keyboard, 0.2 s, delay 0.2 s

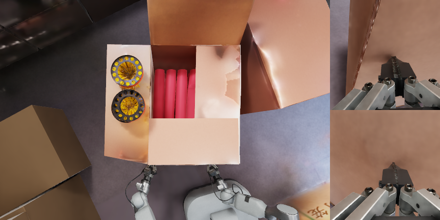R 314 1398 -240, -35 38 86, 82 -31 47, 0. L -63 1328 -236, 34 49 81, 91 -37 -16, 0. Camera 1794, 0 100 8, 100 0 0

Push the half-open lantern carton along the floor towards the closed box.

R> a1
